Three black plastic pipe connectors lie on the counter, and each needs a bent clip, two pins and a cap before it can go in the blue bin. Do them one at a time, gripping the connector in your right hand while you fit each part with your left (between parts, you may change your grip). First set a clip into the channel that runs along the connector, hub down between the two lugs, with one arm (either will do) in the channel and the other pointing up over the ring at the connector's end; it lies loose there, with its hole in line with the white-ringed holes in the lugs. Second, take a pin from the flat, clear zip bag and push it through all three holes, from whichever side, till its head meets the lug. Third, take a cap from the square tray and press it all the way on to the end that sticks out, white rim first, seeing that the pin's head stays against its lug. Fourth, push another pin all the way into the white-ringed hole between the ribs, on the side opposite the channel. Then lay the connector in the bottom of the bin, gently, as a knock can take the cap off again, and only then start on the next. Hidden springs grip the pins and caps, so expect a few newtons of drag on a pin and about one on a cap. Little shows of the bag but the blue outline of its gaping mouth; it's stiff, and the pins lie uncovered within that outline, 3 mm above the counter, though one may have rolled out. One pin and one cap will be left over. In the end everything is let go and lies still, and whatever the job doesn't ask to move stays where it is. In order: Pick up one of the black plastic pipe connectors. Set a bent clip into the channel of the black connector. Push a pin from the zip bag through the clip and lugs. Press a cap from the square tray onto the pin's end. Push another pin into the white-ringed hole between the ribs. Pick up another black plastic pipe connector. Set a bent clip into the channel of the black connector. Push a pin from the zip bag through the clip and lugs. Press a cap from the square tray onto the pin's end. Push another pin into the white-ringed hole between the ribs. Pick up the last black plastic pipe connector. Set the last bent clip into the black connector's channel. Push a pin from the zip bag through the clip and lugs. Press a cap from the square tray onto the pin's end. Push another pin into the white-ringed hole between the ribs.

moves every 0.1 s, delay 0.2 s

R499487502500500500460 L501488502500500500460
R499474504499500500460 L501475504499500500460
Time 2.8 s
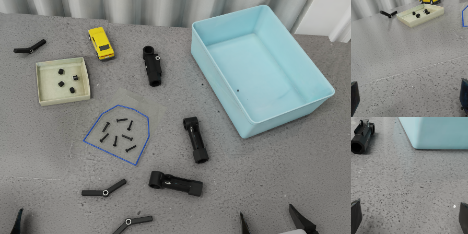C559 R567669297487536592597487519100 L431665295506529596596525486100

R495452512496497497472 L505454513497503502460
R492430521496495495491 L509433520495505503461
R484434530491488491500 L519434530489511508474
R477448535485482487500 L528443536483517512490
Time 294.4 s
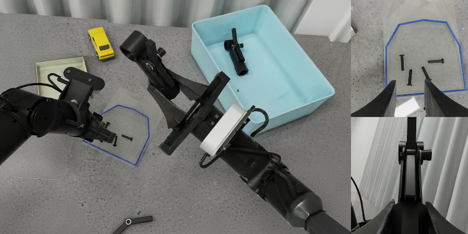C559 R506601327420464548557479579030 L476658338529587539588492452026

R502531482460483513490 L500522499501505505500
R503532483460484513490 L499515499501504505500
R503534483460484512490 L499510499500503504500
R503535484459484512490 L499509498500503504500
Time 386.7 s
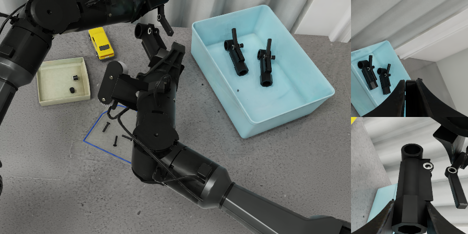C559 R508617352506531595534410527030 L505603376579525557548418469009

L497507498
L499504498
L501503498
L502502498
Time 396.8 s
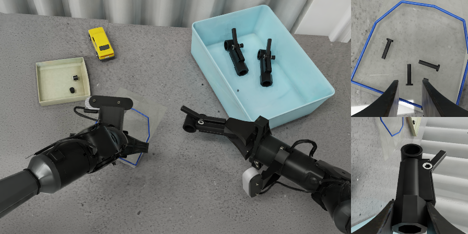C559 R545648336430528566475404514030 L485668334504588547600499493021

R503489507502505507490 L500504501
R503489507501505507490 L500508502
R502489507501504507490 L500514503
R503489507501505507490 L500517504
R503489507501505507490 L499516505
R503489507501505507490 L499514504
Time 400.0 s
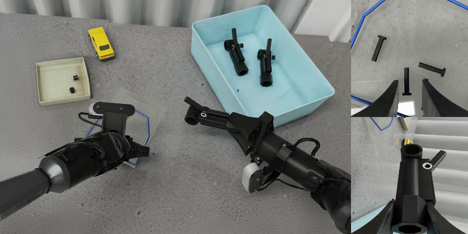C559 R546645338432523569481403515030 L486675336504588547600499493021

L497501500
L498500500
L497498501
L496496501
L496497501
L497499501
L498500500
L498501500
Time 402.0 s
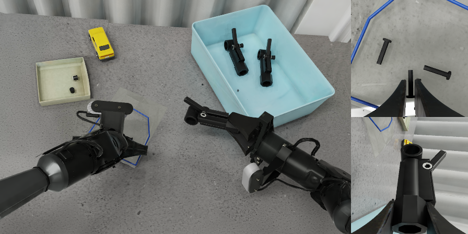C559 R546645338431523569482403514030 L485675336504588547600499493007

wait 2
L502487499
L503474500500499499495
L517454495500502494495
L530439489500505489495
L548436479500509483495
L560441471500512478495
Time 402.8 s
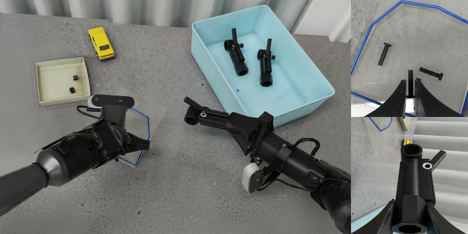C559 R546645338431523569482403514030 L487669336505589545600497494007

L568450465499514475495
L571454463498514473495
L569454468499513473495
L567452475500512473495
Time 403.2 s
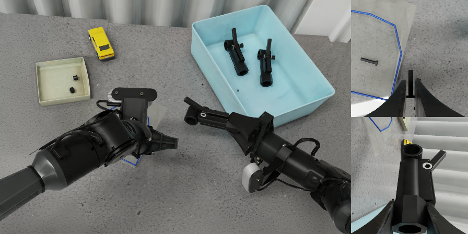C559 R546645338431523569482403514030 L505654328527587541596477484007

L552464499501508480495
L539477520502505487495
L526487527502502492495
L516489526502500494495
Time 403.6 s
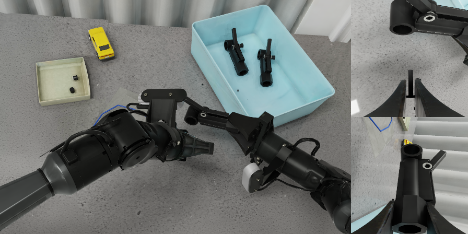C559 R546645338431523569482403514030 L523644323549580534587458475007

L510487514502500494495
L508484506502500494495
L507482501502501494495
L506482500503501494495
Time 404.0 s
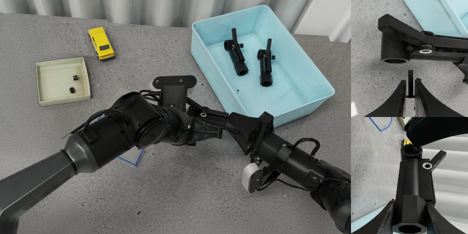C559 R546645338431523569482403514030 L526646331549580534587458475007

L506482500503500493495
L506483500502500493495
L506483500502500493495
L506483500503500493495
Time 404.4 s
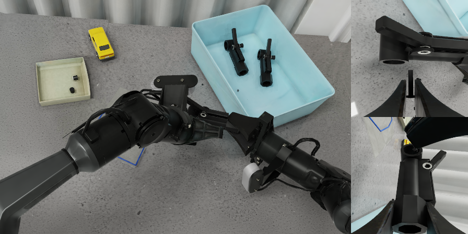C559 R546645338431523569482403514030 L526646331549580533587458474007

L506483501503500494495
L506483500503500494495
L506483500503500493495
L506483501503500493495
L506483501503500494495
L506483500503500494495
L506483500503500493495
L506483500503500493495
L506483501503500494495
L506483501503500494495
L506482500503500493495
L506482501503500493495
L506482501503500493495
L506482501503500493495
L506482501503500493495
L506482501503500493495
L505484501503500494495
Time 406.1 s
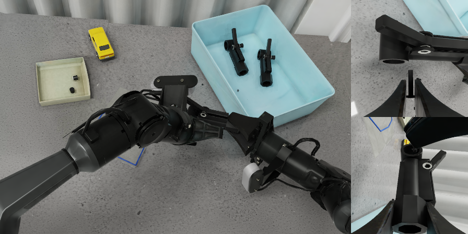C559 R546645338431523569482403514030 L526646331549580533587457474007

L503485500502500496495
L501488500502500497495
L501490499
L500492499
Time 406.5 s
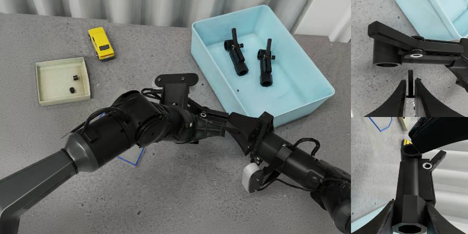C559 R546645338431523569482403514030 L528645331552578534585455474007

L500492499
L500492499
L501493499
L501493499
L501494499
L501495499
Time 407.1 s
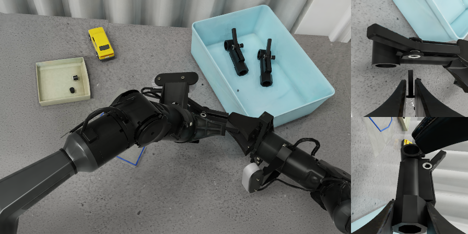C559 R546645338431523569482403514030 L528644331552578535585455474007

L501495499
L501496500
L501497500
hold
hold
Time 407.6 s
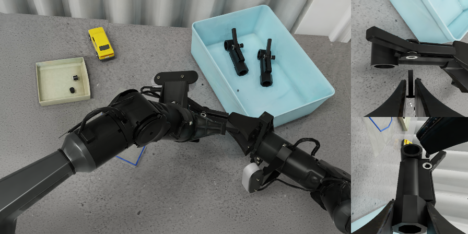C559 R546645338431523569482403514030 L528643331553577535585454473007

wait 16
L500501501
L501501503
L502501505
L502502507
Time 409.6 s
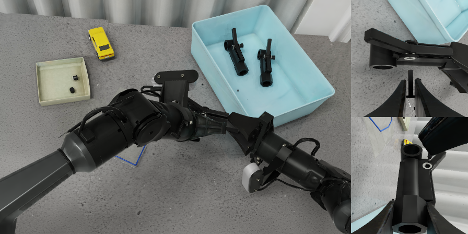C559 R546645338431523569482403514030 L528642331554577535584453473007

L501506507
L499508506
L498508505
L498506504
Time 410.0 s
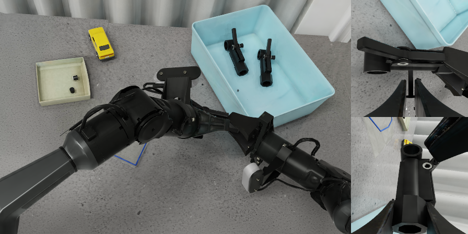C559 R546645338431523569482403514030 L529640332555576536584452473007

L498506504
L498506503
L498506503
L498507503
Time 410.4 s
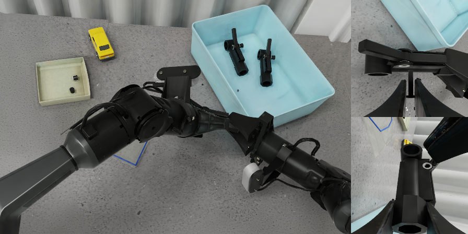C559 R546645338431523569482403514030 L529641333555576536584452473007

L498507503
L498507503
L498507503
L498507503
L498507503
L498507503
L498507503
L499506502
L499504501
L499502501
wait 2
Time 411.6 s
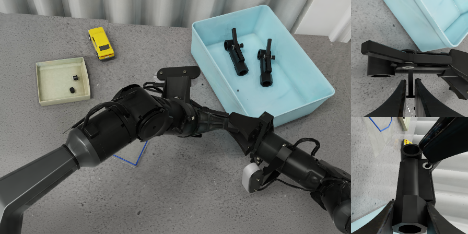C559 R546645338431523569482403514030 L529642333554576535584453473007

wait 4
L500500501
L501500502
L501500503
L501500502
L501500502
L501499502
